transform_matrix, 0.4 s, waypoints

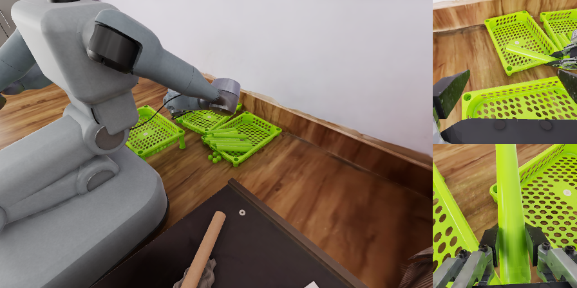R 430 141 169, 48 52 -71, 79 -61 9, 29. L 304 325 381, 79 -23 -57, -28 -96 -1, 101. Camera -249 -723 866, 58 49 -66, 64 -77 0
right matrix: 0.378 0.790 0.482 0.430 0.603 -0.605 0.520 0.141 0.703 0.094 -0.705 0.169; gripper: 0.029
left matrix: 0.542 -0.278 0.793 0.304 -0.162 -0.961 -0.226 0.325 0.825 -0.006 -0.565 0.381; gripper: 0.101

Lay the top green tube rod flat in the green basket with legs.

right matrix: -0.014 0.949 0.315 0.351 0.749 -0.199 0.632 0.232 0.662 0.245 -0.708 0.155; gripper: 0.000
